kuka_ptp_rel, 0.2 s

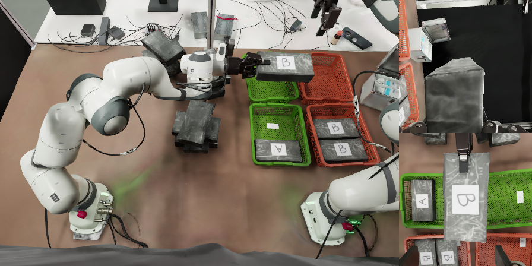R joints 5 7 17 -66 -2 71 -71, 505 -348 564, -5 -1 -100, 100 2 -5, 88. L joints -44 42 -7 -75 -114 134 42, 505 -230 367, 1 -100 0, -6 0 100, 50. Camera -171 12 1095, 44 3 -90, 4 -100 -1

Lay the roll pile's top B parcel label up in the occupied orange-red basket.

R: PTP_REL {A1 -0.41, A2 0.82, A3 0.01, A4 -2.04, A5 1.79, A6 -2.69, A7 0.50}
L: PTP_REL {A1 -1.33, A2 -1.82, A3 -0.81, A4 -3.45, A5 -3.14, A6 1.13, A7 10.39}
L: GRIP(10.4)
